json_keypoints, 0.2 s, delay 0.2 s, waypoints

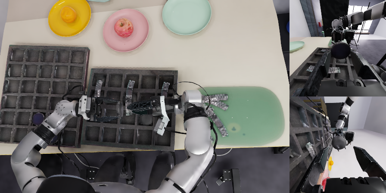R 272 -47 138, -11 99 -1, 2 1 100, 64. L 274 9 133, 0 -100 -3, -100 0 4, 47. Camera 147 -203 867, 22 16 -96, 2 -99 -16
{"right": {"points": [285.4, -166.3, 139.1, 270.9, -47.6, 95.9, 272.7, -46.6, 180.0]}, "left": {"points": [274.2, 129.1, 136.8, 240.1, 9.2, 134.4, 307.2, 9.0, 131.8]}}

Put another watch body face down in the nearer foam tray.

{"right": {"points": [286.6, -165.8, 141.1, 272.3, -46.9, 97.8, 273.4, -46.2, 182.7]}, "left": {"points": [274.7, 127.7, 142.1, 245.3, 7.9, 140.9, 302.2, 7.5, 139.8]}}
